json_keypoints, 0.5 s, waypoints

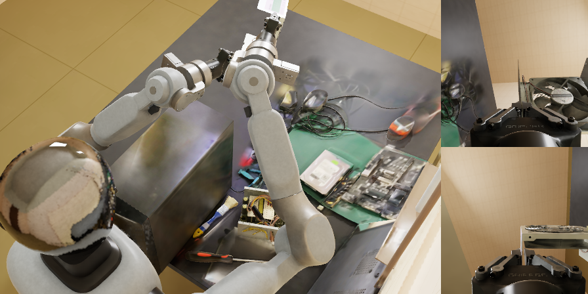R 722 135 606, 87 45 -21, -28 10 -95, 6. L 685 190 466, 95 -3 -30, 30 -10 95, 3. Camera -145 -450 1473, 44 39 -81, 66 -75 0
{"right": {"points": [618.3, 80.2, 631.4, 725.9, 133.5, 618.9, 718.6, 136.0, 593.9]}, "left": {"points": [570.2, 193.3, 501.6, 688.0, 188.8, 476.5, 681.2, 191.0, 454.7]}}

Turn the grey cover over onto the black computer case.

{"right": {"points": [619.0, 78.7, 631.3, 729.1, 131.5, 628.5, 716.6, 136.0, 585.4]}, "left": {"points": [569.7, 192.9, 500.8, 687.1, 188.6, 474.4, 681.2, 190.5, 455.4]}}
